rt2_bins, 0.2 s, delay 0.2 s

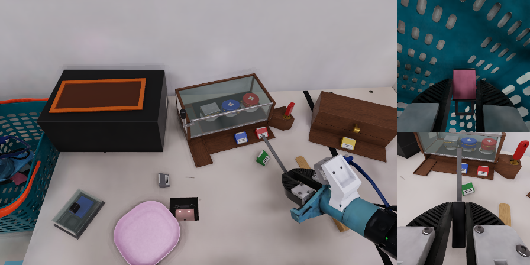R 271 -219 220, 77 40 -50, 46 -89 0, 18. L 422 551 48, 35 21 -91, -53 85 0, 33. Camera -15 15 752, 63 -4 -77, -6 -100 0

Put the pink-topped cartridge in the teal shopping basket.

0 128 128 128 128 128 128 255 128 128 128 128 128 128 110
